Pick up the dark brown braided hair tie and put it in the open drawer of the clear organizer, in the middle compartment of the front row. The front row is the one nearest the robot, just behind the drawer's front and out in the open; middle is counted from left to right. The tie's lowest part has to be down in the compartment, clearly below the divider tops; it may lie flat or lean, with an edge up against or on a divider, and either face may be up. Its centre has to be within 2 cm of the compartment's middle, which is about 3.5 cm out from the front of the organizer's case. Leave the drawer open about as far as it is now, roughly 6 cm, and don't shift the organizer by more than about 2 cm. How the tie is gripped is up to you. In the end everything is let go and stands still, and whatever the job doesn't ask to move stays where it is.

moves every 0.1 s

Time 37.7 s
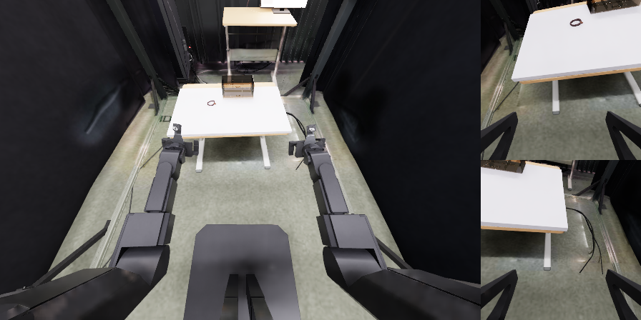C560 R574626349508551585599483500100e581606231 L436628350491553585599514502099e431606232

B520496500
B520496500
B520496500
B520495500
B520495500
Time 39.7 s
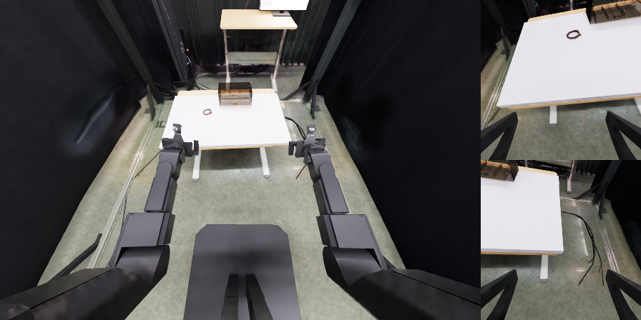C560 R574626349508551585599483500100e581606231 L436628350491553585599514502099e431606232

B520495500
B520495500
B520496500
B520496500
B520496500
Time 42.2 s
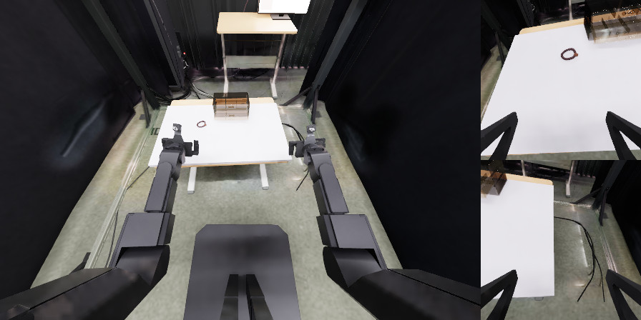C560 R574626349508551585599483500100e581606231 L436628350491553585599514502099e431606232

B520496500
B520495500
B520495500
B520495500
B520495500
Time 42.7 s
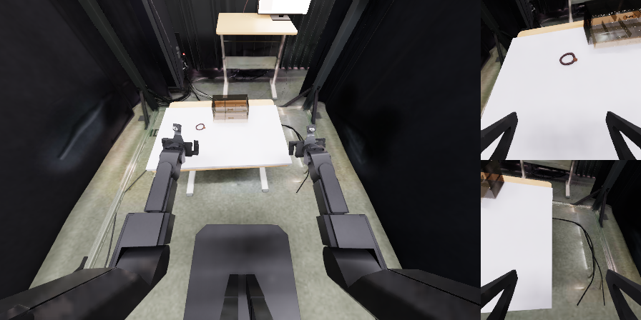C560 R574626349508551585599483500100e581606231 L436628350491553585599514502099e431606232

B520496500
B520496500
B520496500
B520496500
B520495500
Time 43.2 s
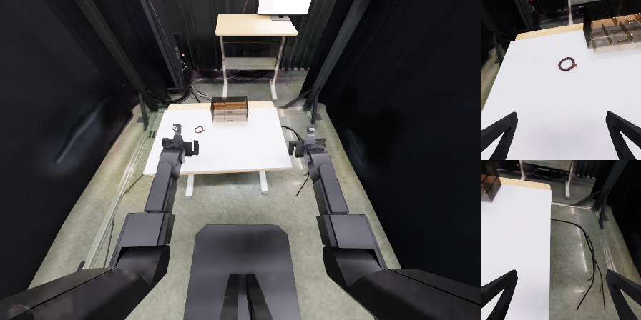C560 R574626349508551585599483500100e581606231 L436628350491553585599514502099e431606232

B520495500
B520495500
B520495500
B519495500
B519496500
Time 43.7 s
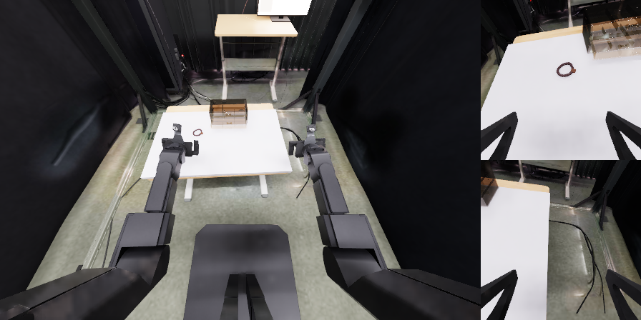C560 R574626349508551585599483500100e581606231 L436628350491553585599514502099e431606232

B519496500
B520496500
B520496500
B520495500
B520495500
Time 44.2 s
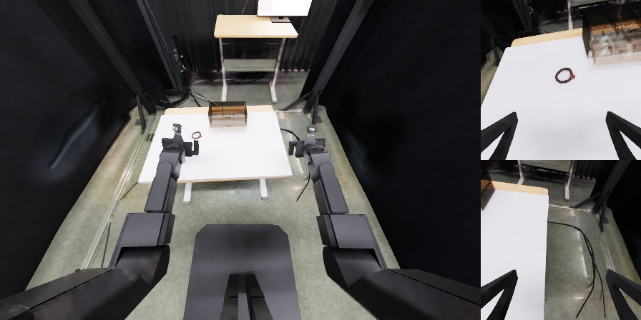C560 R574626349508551585599483500100e581606231 L436628350491553585599514502099e431606232

B520495500
B520495500
B520496500
B520496500
B520496500
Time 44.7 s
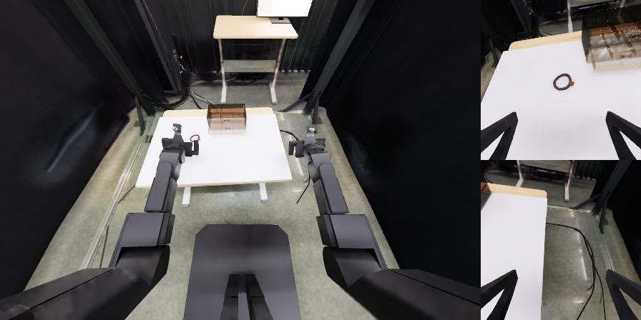C560 R574626349508551585599483500100e581606231 L436628350491553585599514502099e431606232

B520495500
B520495500
B520495500
B520495500
B520496500
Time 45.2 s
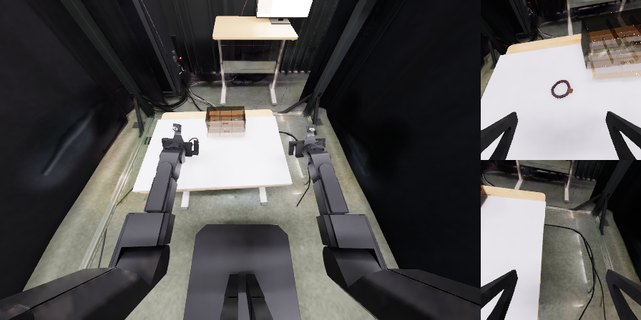C560 R574626349508551585599483500100e581606231 L436628350491553585599514502099e431606232

B520496500
B520496500
B520495500
B520495500
B520495500
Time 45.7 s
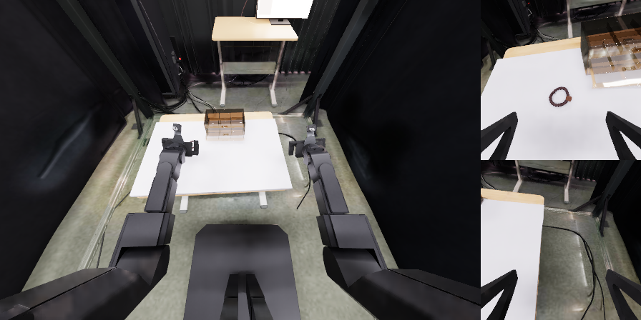C560 R574626349508551585599483500100e581606231 L436628350491553585599514502099e431606232

B520495500
B519496500
B519496500
B519496500
B520495500
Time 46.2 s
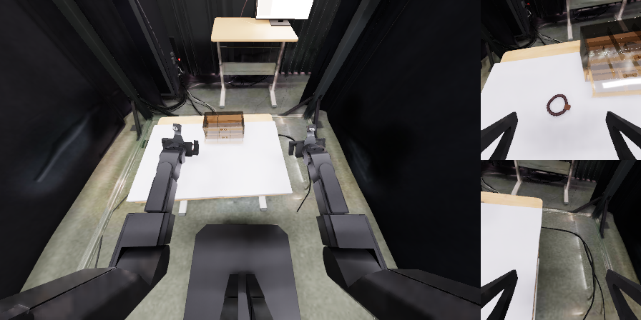C560 R574626349508551585599483500100e581606231 L436628350491553585599514502099e431606232

B520495500
B520495500
B520495500
B520495500
B520496500
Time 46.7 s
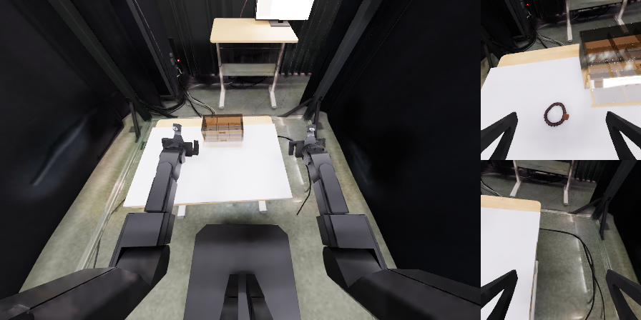C560 R574626349508551585599483500100e581606231 L436628350491553585599514502099e431606232

B520496500
B520496500
B515496500
B510497500
B505498500
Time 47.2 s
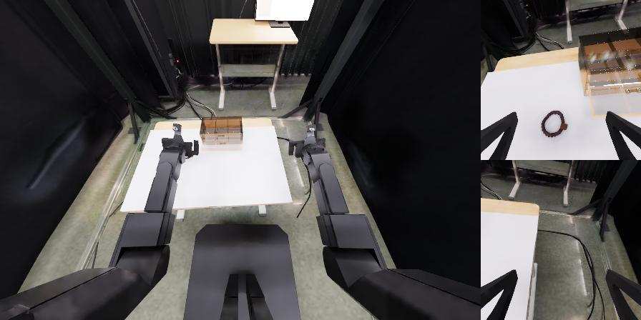C560 R574626349508551585599483500100e581606231 L436628350491553585599514502099e431606232

hold
hold
hold
L499503494499500499460
L498508488498499499460
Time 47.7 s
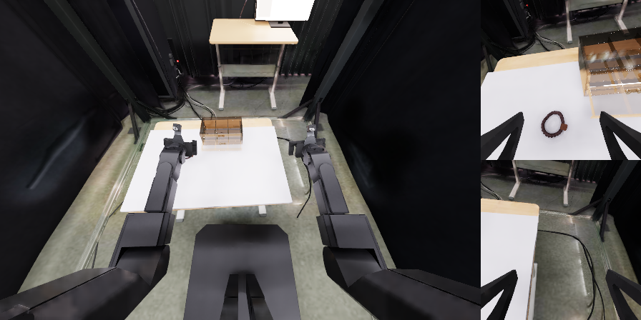C560 R574626349508551585599483500100e581606231 L436629349491553584599514502075e431606231

L495517476496497497460
L493523466494496494476
L489530466492495492492
L486534470491495492500
L484532488492496493500
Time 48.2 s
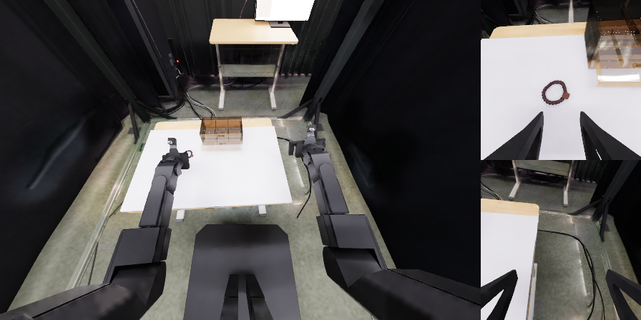C560 R574626349508551585599483500100e581606231 L432641337492562578600504507040e431607222

L482534499492496494500
L484528507494497497500
L484515513497498499500
L488506509
L491504502
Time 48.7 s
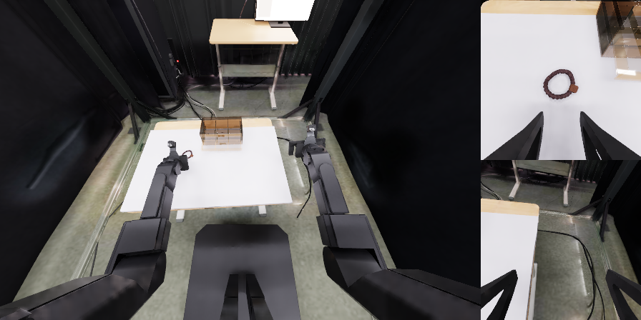C560 R574626349508551585599483500100e581606231 L428650338493568573600500509040e430606227

L494503499
L495501500
L495501499
L495500500
L497500500
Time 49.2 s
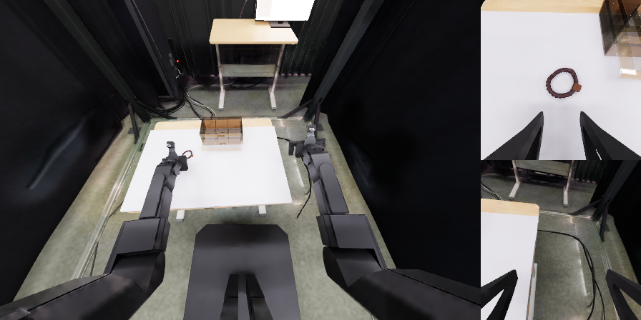C560 R574626349508551585599483500100e581606231 L427651338493569572600500510040e430606227

hold
hold
hold
L497502507
L494504512
L488508521
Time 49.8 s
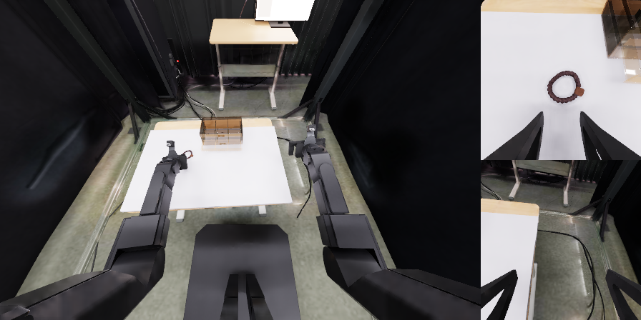C560 R574626349508551585599483500100e581606231 L425652341493568573600500510040e429605230

L485511526
L485517526
L487521523
L493525514
L497526507
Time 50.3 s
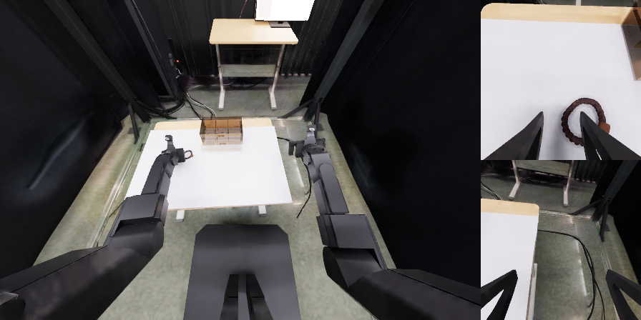C560 R574626349508551585599483500100e581606231 L418658353492567574599500511040e426602244

L502522502
L502516500
L503508500
L503503500
L503501500
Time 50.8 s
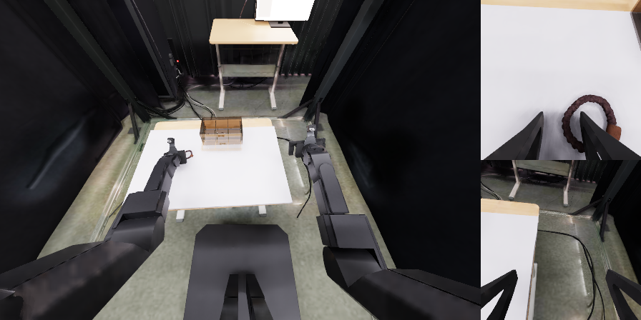C560 R574626349508551585599483500100e581606231 L418663354492568572599499511040e426601247

L503500501
L503500501
L503500501
L502500500
hold
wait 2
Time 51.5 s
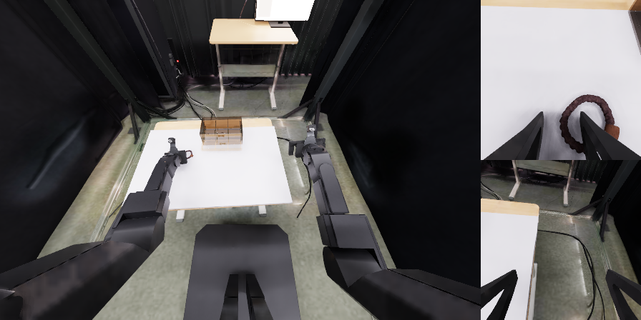C560 R574626349508551585599483500100e581606231 L419663354493569572599500510040e426601247

L501499500500500500460
L501499500500500500460
L501499500500500500474
L501499500500500500491
L501500500500500500492
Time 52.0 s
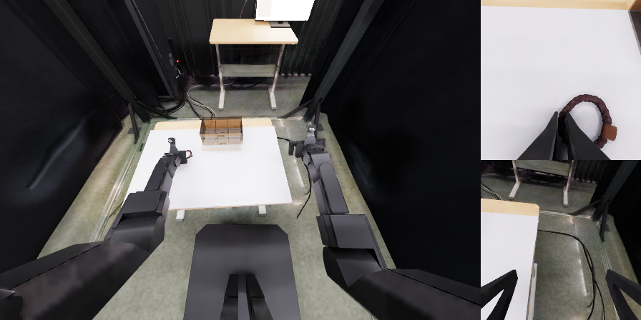C560 R574626349508551585599483500100e581606231 L419663354493569572599500510008e426601247

L501500500500500500492
L501500500500500499493
L502491499
L503483499
L511465499501500501493
L519459492499500501493
L536450490495501503493
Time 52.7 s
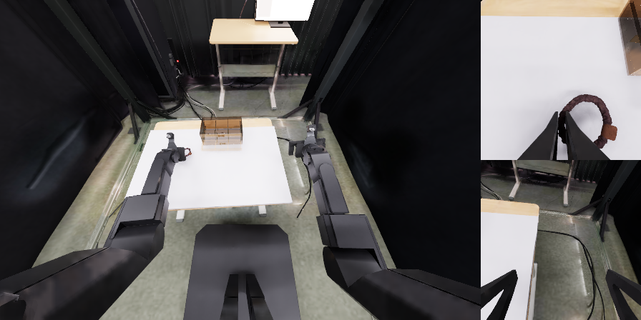C560 R574626349508551585599483500100e581606231 L421653350490574566599504511008e428603244

L549446490491502505493
L565450504491504505493
L569460512490504505493
L569475521488503504493
L565478529491503504493
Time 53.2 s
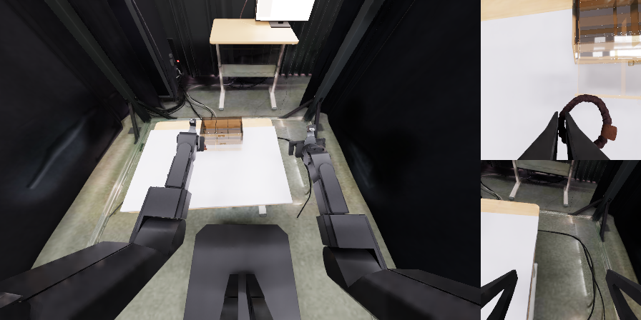C560 R574626349508551585599483500100e581606231 L448636351481586548598519506008e440604251

L555490526492502502493
L546503516491502501493
L533506510494501501493
L526506508497501500493
L515504504e504495509
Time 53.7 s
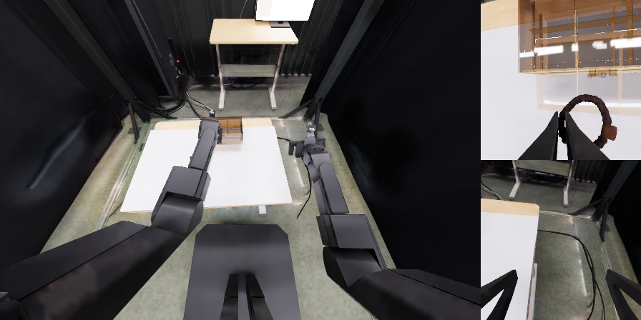C560 R574626349508551585599483500100e581606231 L464635358479589541598522502008e451600264

L508501503e499496506
L503501501
L498502500
L498502500
L498502500
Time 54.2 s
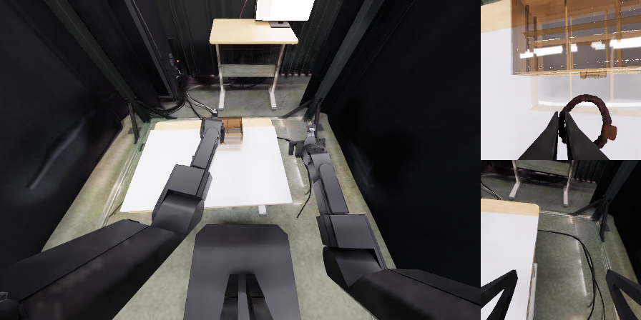C560 R574626349508551585599483500100e581606231 L467635359480589541598521501008e451599265

L498501500
L498500501
hold
hold
hold
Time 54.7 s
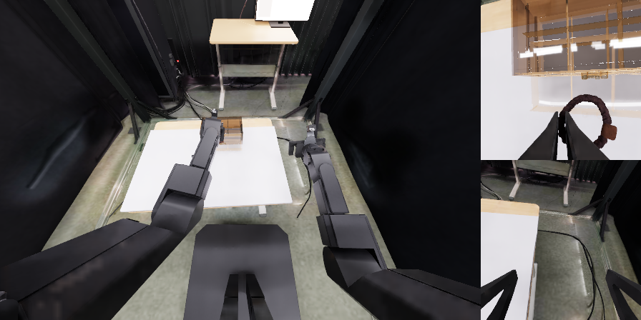C560 R574626349508551585599483500100e581606231 L466635359480589541598521501008e451598266

hold
L502506501496499502493
L504511504493497505493
L507514507489497508493
L513516507486498509493
L516518506488499507493
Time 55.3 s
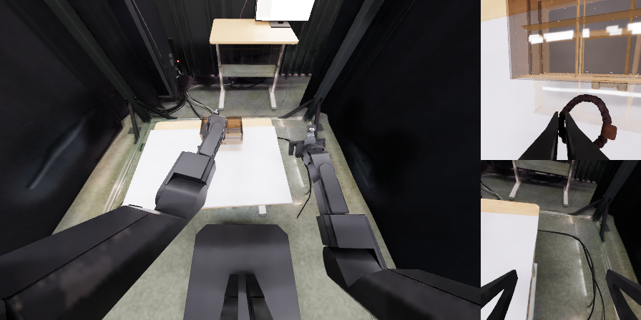C560 R574626349508551585599483500100e581606231 L465640362468591526595532504008e454593275

L513520505491499505493
L509518501494500504493
L509514499496501502493e504490512
L510509500e502493508
L507505502
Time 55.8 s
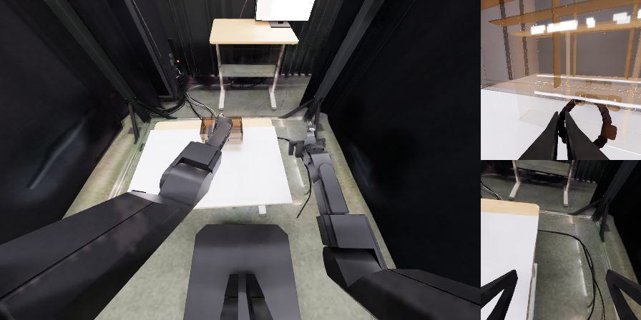C560 R574626349508551585599483500100e581606231 L467646363465592519593535503008e457587283

L504501502
L505500500
L506499500
L506499500
L506499500
L506499500
L505499500
L505499500
L505499500
L504499500
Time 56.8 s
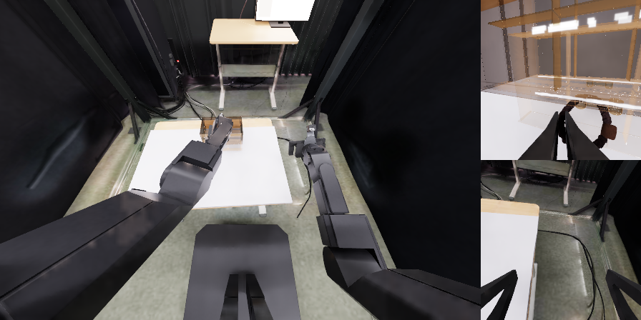C560 R574626349508551585599483500100e581606231 L467647364464591519593536503008e457586284

L503500500
hold
hold
L500500500500500500520
L500500500500500500520
